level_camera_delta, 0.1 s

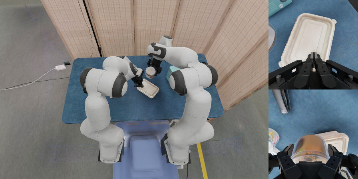R 128 1027 737, -28 93 -24, 62 -1 -78, 76. L 39 1087 637, 47 86 -19, -38 0 -92, 1. Camera 1179, -2 88 48, 100 2 0

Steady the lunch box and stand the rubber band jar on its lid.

R502500459502529500460 L499506501500500501499
